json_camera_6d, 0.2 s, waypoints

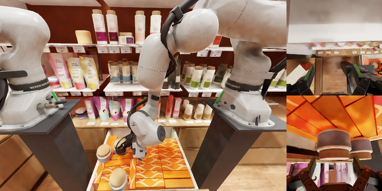R -144 311 656, -66 42 62, -48 40 -78, 91. L -699 -354 432, -1 55 84, 100 -2 3, 91. Camera 851, 1 -89 -46
{"right": {"position": [-0.144, 0.311, 0.656], "rotation": [0.580, 0.812, 0.064, -0.479, 0.403, -0.780], "gripper": 0.091}, "left": {"position": [-0.699, -0.354, 0.432], "rotation": [-0.037, -0.835, 0.548, 0.999, -0.025, 0.030], "gripper": 0.091}}

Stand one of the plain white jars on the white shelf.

{"right": {"position": [-0.155, 0.316, 0.666], "rotation": [0.570, 0.819, 0.064, -0.491, 0.402, -0.773], "gripper": 0.091}, "left": {"position": [-0.699, -0.354, 0.432], "rotation": [-0.037, -0.835, 0.548, 0.999, -0.025, 0.030], "gripper": 0.091}}
